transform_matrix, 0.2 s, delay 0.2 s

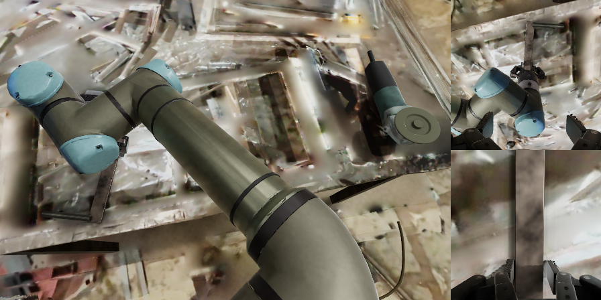R 518 371 12, 1 0 -100, -7 -100 0, 43. L 375 361 420, 48 1 -88, 2 100 2, 88. Camera 282 57 670, 35 2 -93, 3 -100 -1
right matrix: 0.998 -0.069 0.006 0.518 -0.069 -0.998 0.001 0.371 0.006 -0.001 -1.000 0.012; gripper: 0.043
left matrix: -0.877 0.022 0.480 0.375 0.028 1.000 0.006 0.361 -0.480 0.019 -0.877 0.420; gripper: 0.088

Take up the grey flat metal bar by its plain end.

right matrix: 0.998 -0.069 0.007 0.518 -0.069 -0.998 0.001 0.371 0.007 -0.001 -1.000 0.012; gripper: 0.002
